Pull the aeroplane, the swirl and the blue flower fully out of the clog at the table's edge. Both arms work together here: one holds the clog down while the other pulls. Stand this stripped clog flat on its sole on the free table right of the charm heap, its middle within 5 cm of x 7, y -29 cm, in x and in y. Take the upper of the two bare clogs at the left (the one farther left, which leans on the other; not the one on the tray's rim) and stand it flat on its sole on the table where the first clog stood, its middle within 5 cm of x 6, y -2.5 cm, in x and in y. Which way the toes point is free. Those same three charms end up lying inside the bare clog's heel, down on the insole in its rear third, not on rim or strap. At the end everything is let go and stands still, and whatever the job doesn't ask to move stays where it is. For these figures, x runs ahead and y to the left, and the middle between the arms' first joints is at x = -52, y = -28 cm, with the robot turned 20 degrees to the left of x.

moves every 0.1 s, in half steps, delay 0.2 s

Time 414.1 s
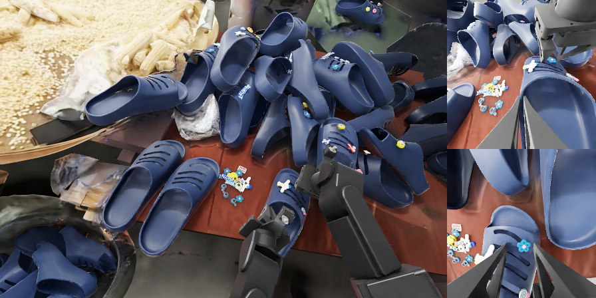C558 R574645316499596527594510466044e597600230 L546642300531543585589517458006e475613207

R500510494497500500471 L493506499
R497508494499500499480 L493506499
R498508496499500499480 L493506499
R499504499499500499480 L494506500
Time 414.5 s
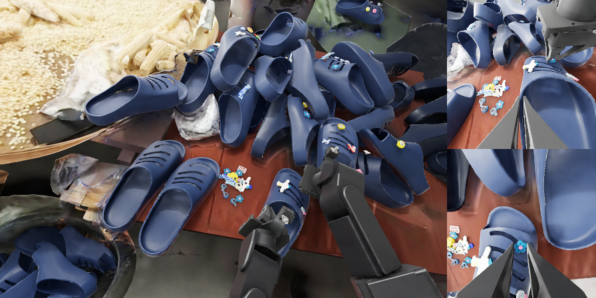C558 R575646316500597526593510464022e598600231 L546642300531543585589517458006e474613208

R503494497 L496506499
R503486497 L496506499
R503474500 L496506499
R497466500e519484507 L497504500
R497460503e521478509 L497504500
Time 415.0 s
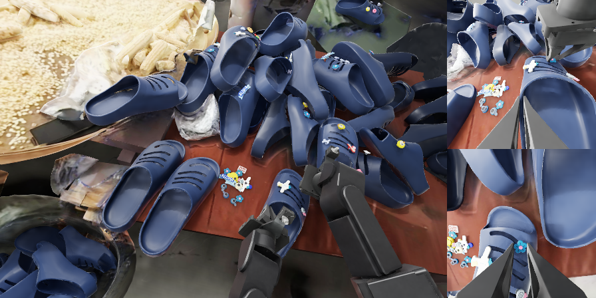C558 R576646315500597525593509463022e598600231 L546642300532543585589518458006e474613208

R499454507 L500504500
R495454511507498501490 L500504500e496490510
R499460510506498500490 L500504500e496490513
R502466507
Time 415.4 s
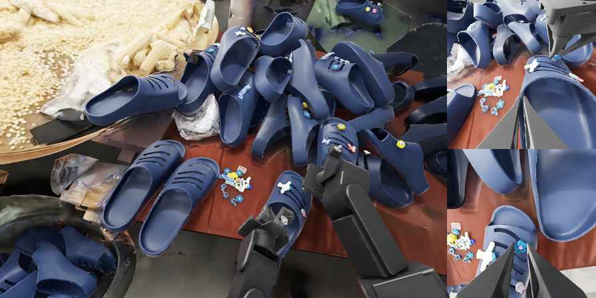C558 R576642314501597523593508463022e600598232 L545642300531543585589517458006e474613208

R502466510 L500504500
R502464510e522474512
R502464510e524470512 L499504499
R509468511507498496490
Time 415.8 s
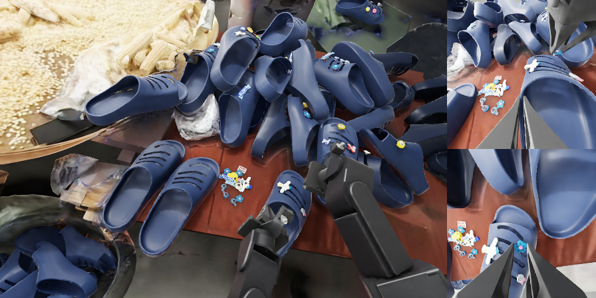C558 R575639314499597522592509463022e601597232 L545642300531543585589517458006e473612209

R500476508
R495484506
R496486504
R496486504
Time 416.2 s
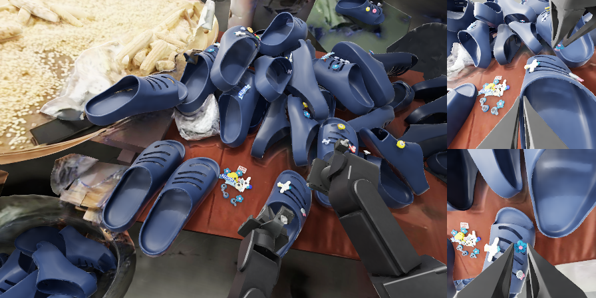C558 R576636314501597524592508463022e603594233 L545642300531543585589518458006e473612209

R496486504
R499488504
R500490503
R501494501
hold
